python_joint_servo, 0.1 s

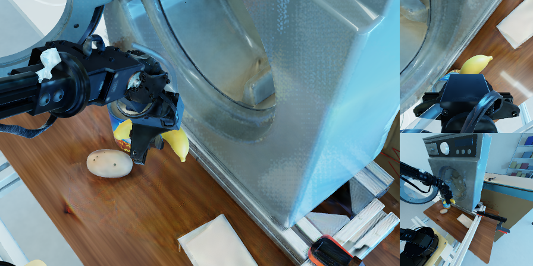R joints 19 -8 46 5 36 66, 238 86 139, 26 15 -95, -74 -61 -30, 21. Camera 64 -215 660, 34 42 -84, 78 -62 0
arm.servo_j([0.337, -0.132, 0.799, 0.091, 0.634, 1.155])
arm.gripper.move(0.021)

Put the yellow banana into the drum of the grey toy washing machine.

arm.servo_j([0.400, -0.046, 0.646, -0.041, 0.540, 1.620])
arm.gripper.move(0.000)
